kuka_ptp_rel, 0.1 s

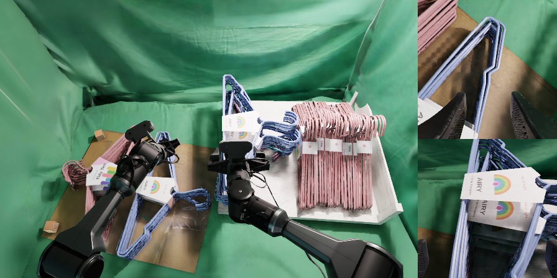R joints 53 104 -80 -68 48 88, 394 -11 230, 87 3 -50, 3 -100 -1, 99. L joints -22 96 -80 28 52 -62, 420 224 196, 57 13 -81, 45 -88 18, 39. Camera 2 3 910, 54 8 -84, 3 -100 -8

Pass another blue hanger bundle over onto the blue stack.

R: PTP_REL {A1 -0.24, A2 0.91, A3 0.89, A4 -1.56, A5 -0.47, A6 2.18}
R: GRIP(99.8)
L: GRIP(39.8)
